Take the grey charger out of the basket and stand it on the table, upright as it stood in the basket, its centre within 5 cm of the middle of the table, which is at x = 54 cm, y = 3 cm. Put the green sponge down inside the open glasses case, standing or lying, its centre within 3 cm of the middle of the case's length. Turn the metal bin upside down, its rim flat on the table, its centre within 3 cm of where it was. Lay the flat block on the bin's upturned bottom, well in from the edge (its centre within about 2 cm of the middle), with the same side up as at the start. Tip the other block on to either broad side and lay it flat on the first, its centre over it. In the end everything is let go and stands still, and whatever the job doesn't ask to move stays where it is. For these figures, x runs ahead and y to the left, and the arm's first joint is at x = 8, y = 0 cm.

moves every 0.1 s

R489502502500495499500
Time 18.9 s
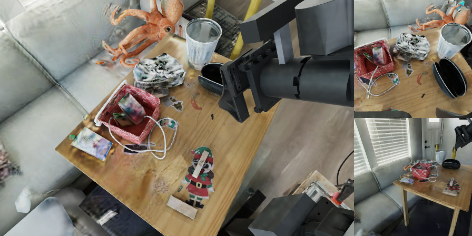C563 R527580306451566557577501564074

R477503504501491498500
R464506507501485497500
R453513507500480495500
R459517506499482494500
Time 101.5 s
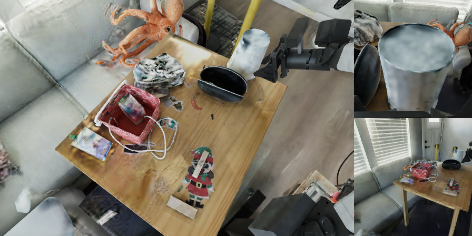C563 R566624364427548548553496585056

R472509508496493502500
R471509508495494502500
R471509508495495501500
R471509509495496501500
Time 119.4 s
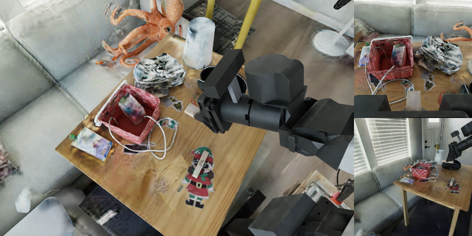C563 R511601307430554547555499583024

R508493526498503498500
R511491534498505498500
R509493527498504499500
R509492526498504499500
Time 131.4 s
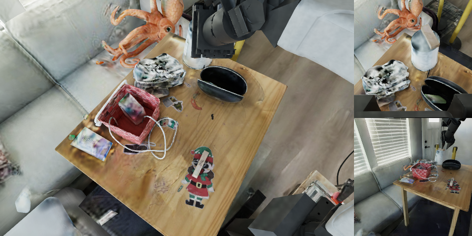C563 R514587337487573567599510508038

R506528461489513497495
R506528461489514497495
R507529459489515497500
R508532453488516496500
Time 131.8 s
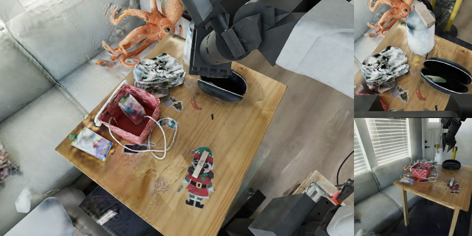C563 R513590328491577563599512499033

R507528460490513496500
R508528461490514496500
R509528460490515497500
R509531455489516496500
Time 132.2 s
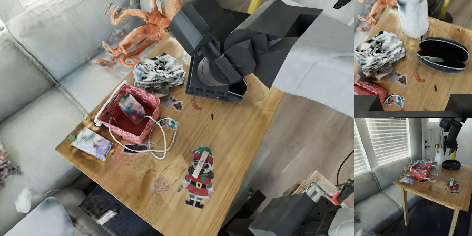C563 R512594316496582557599512490033

R508528461490513496500
R508528462490513496500
R509529461490515496500
R509531455490516495500
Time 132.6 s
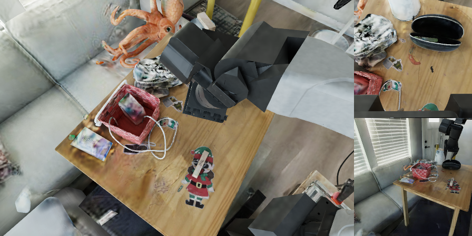C563 R512599305501586550597511480033

R508527462491513495500
R508528462491513495500
R509530462491514496500
R509532459490515496500
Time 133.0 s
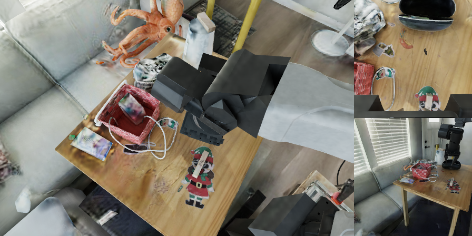C563 R511605292507590543595508469033

R508527466491512496500
R506526470492511497500
R506525474492511497500
R507527474492510497500
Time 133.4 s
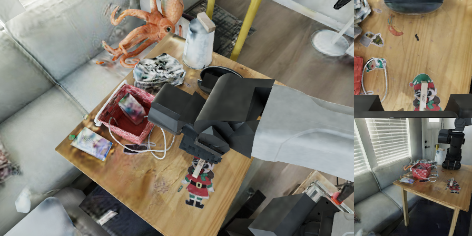C563 R511609285510592538592506462033

R507524477493508497500
R507523481494507496500
R507522485495507496500
R506521487495506497500
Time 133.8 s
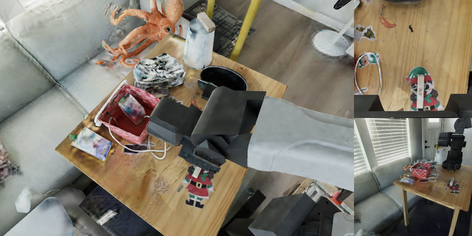C563 R511612281511593535590505458033

R507523487495506496500
R506521489495505496500
R504521491496504497500
R504522492496503497500
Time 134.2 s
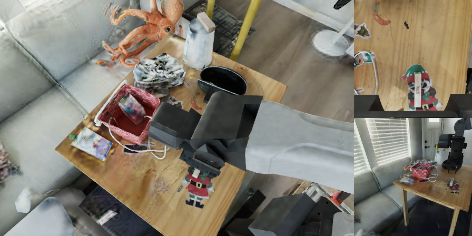C563 R512613279512594533589504455033

R504524493496503497500
R503521494497503497500
R501519496498503498500
R501518496498503498500
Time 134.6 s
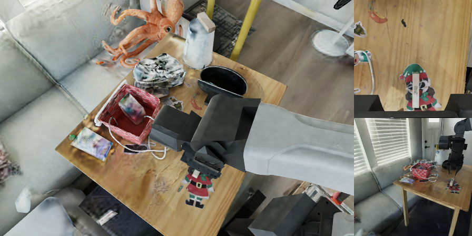C563 R512615279513594532589503454033

R502518496498502497500
R502517496498502497500
R502517496497502497500
R502515496498502497500
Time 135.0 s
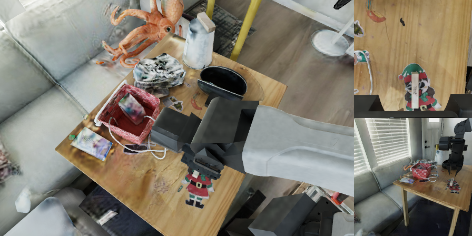C563 R513616278513594531588503453033

R501513497498501497500
R500510498
R500506499
hold
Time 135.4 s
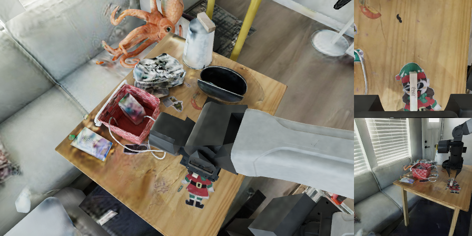C563 R513619278516594530588500453033

hold
hold
R505504508
R509508514
R509507514
